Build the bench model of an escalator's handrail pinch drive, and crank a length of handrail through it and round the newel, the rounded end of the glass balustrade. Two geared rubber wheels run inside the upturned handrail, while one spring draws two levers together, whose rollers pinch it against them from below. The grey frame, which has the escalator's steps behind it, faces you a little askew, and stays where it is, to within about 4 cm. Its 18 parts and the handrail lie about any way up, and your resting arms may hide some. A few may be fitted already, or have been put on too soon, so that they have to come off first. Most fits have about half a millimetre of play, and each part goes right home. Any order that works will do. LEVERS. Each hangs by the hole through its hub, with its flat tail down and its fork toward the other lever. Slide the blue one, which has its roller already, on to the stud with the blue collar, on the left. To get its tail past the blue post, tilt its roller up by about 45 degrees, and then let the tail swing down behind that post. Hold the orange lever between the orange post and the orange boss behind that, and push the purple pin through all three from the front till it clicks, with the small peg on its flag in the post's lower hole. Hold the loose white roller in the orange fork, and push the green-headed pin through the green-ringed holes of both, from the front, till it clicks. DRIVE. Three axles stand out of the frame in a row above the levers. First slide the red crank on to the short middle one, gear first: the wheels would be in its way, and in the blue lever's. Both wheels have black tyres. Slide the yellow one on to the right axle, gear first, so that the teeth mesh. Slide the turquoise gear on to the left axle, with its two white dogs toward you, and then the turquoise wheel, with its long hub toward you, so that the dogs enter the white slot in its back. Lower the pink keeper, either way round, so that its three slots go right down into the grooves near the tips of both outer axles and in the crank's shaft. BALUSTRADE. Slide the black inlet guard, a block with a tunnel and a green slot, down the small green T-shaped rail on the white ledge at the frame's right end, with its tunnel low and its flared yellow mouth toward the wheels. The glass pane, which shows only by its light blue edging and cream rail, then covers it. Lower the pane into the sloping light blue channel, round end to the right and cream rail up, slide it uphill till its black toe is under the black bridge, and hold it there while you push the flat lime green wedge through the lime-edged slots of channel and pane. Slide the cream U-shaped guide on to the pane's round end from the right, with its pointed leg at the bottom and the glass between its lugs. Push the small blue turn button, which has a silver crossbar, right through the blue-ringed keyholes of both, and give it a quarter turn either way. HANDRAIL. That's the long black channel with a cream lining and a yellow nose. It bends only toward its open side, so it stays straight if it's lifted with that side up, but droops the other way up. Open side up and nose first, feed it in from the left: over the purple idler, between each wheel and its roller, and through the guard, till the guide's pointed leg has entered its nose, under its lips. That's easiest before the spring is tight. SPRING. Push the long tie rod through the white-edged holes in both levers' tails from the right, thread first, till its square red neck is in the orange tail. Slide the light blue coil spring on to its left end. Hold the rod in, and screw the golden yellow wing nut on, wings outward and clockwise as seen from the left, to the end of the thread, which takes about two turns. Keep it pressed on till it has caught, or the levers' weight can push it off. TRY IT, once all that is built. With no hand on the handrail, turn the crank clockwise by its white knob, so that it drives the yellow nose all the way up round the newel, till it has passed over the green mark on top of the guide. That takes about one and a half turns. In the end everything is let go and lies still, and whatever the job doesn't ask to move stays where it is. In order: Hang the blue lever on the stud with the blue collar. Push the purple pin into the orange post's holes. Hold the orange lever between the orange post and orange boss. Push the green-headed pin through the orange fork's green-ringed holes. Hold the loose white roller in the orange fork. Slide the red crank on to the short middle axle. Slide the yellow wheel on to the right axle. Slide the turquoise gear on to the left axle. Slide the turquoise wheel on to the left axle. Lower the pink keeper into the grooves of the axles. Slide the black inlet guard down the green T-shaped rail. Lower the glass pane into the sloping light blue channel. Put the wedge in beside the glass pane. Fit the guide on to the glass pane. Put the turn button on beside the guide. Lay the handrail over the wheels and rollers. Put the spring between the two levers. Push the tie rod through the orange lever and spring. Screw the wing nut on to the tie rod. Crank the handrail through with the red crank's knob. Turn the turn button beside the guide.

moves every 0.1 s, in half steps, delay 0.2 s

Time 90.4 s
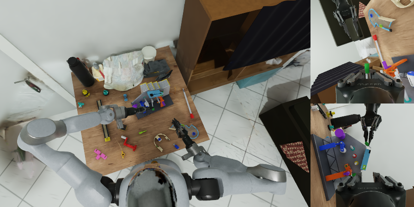C569 R523766323447492585523403505028e633721234 L495760339589536529458588520011e379664278

R481506490513506487500e486542476 L557512478494498477490
R483504492511504489500 L546518481494498481490
R490504495509502491500 L533508489496500485490e502548518
R496504498 L523512492495500487490e501546514
